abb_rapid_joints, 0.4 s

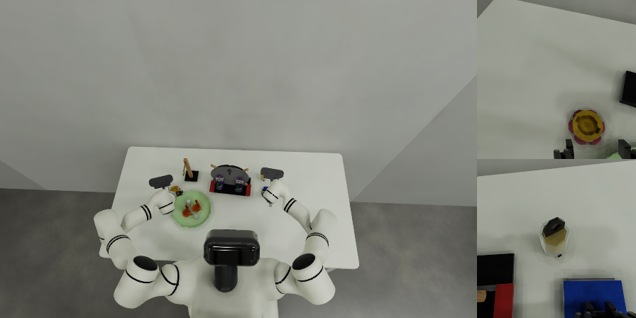R joints 43 101 -125 -74 29 72 61, 433 -197 45, 37 -7 -92, -20 -98 0, 18. L joints -39 -84 143 84 -30 -58 -81, 432 282 61, 48 12 -87, 26 -97 0, 55. Camera -86 -41 1330, 49 0 -87, -2 -100 -1
T_ROB_R: MoveAbsJ [42.9,101.5,-124.8,-73.9,29.1,71.6,61.0], vmax, fine, tool0;
T_ROB_R: g_MoveTo 17.6;
T_ROB_L: MoveAbsJ [-39.1,-84.2,142.8,84.1,-29.8,-57.5,-80.9], vmax, fine, tool0;
T_ROB_L: g_MoveTo 54.7;

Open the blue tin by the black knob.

T_ROB_R: MoveAbsJ [44.3,100.0,-123.5,-74.8,30.9,73.4,60.2], vmax, fine, tool0;
T_ROB_R: g_MoveTo 11.4;
T_ROB_L: g_MoveTo 55.2;
